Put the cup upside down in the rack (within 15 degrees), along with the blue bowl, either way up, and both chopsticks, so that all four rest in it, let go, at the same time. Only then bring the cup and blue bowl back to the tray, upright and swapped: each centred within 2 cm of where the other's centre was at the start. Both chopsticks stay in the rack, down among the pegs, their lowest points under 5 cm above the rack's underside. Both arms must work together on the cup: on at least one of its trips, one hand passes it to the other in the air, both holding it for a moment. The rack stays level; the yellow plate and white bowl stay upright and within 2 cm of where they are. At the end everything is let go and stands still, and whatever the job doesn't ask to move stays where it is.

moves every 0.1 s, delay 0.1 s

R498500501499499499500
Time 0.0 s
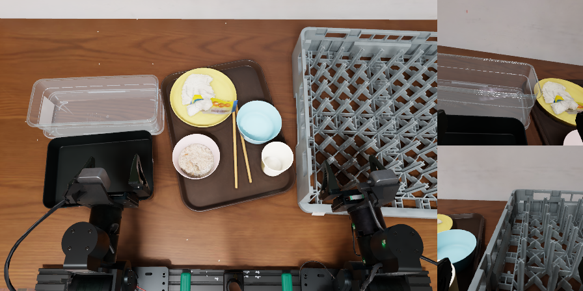C571 R567657296490506599599501510093 L449656294500509600599486501093

R495500503497499498500
R490499506494497496494
R485493509493496494494
R481485513492495492488
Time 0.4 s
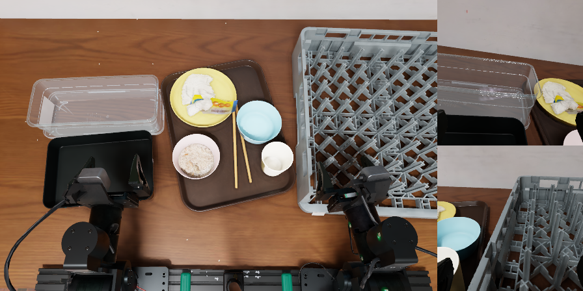C571 R564662297486516598599500514090 L449656294500509600599486501093

R477481517490494490491
R475482519488494488488
R475482521488494488491
R474485521487494487487
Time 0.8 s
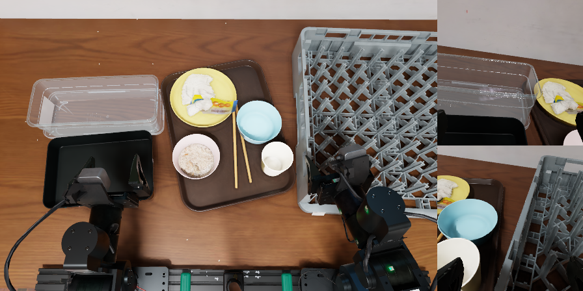C571 R555662300479536591597494525074 L449656294500509600599486501093

R474484522487494488491
R472483523487493488488
R471484523487492489491
R469483524488492489487
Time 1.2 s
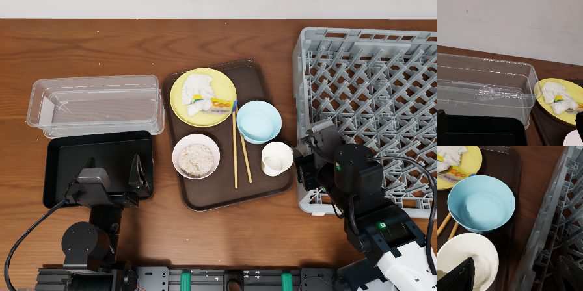C571 R547663305479560577593487536057 L449656294500509600599486501093

R468485524488491490491
R468490524487491490490
R467495524487491490493
R466502524486490490500
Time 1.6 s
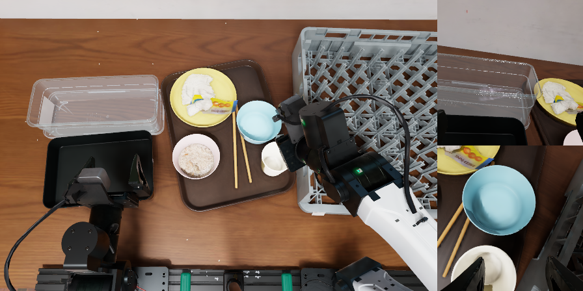C571 R539663310481576562588485546044 L449656294500509600599486501093

R466507524487490491500
R475503518493493495500
R477504515494493496500
R479504512493493496500
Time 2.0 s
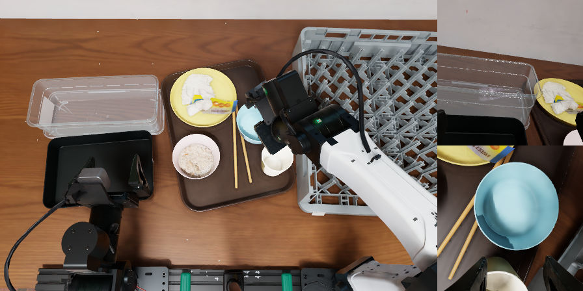C571 R530667316486588545581484556041 L449656294500509600599486501093

R476505514493493496500
R481505511495494497500
R482502510497495499500
R484500509497495499500
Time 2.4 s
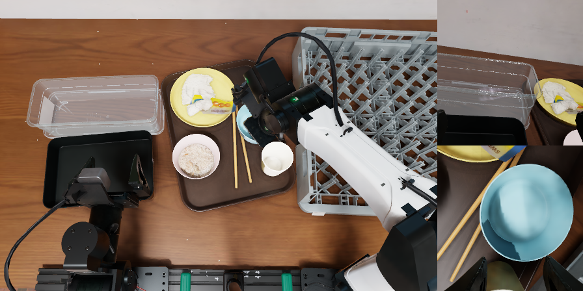C571 R526672319491593534577485562041 L449656294500509600599486501093

R484500507497495500500
R484500506497495500500
R485500506498496500500
R487498505499496501500
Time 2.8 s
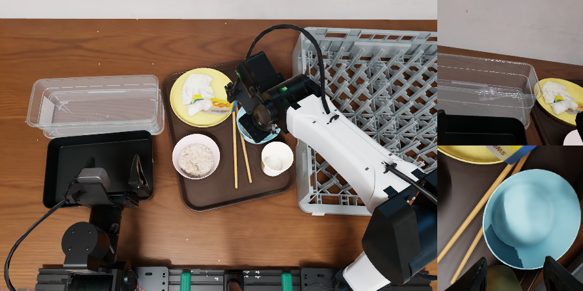C571 R524673321493595529575486564041 L449656294500509600599486501093

R487499505499497500500
R487499505498496500500
R487499505499497500500
R490498504500497501500
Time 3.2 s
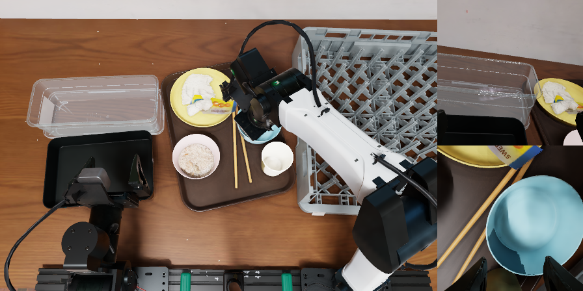C571 R522674322494596527574487566041 L449656294500509600599486501093

R491496502
R491495503
R492495503
R492495502
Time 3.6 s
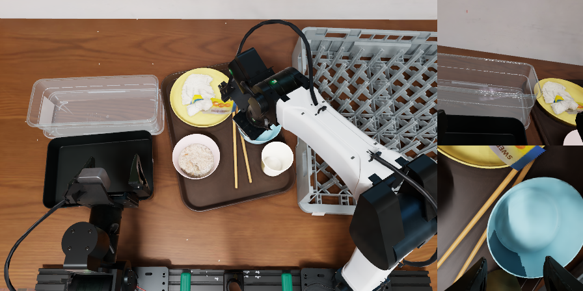C571 R521675322494596526574487566041 L449656294500509600599486501093

R493497501
R495499500
R498500500
hold
